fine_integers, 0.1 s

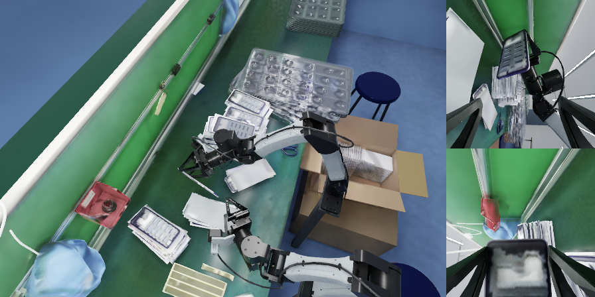R 535 24 188, 71 65 -26, -12 -26 -96, 75. L 341 112 215, 74 -66 -11, 1 -15 99, 97. Camera 221 440 1075, 22 -52 -83, -92 -39 0
53536,2429,18833,-17654,6631,-6548,7540,34057,11162,21497,16135,6275,7058,9713

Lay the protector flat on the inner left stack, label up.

53592,2403,21871,-16152,6359,-6473,7062,35225,10737,22565,15053,6897,7125,9804
